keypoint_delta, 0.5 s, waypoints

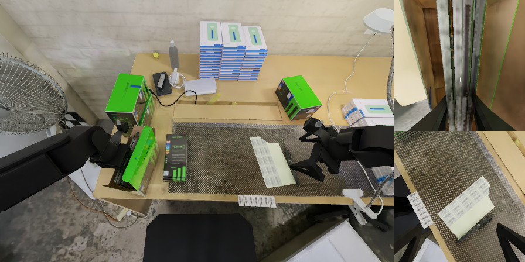R 297 466 195, -43 87 26, 53 0 85, 99. L -220 540 179, 24 96 -10, 95 -26 -19, 31. Base. Camera 647, 1 87 50, 100 -1 0

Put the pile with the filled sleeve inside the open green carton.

R500500500497500496502500504 L514531502489502502509497498 B500500500
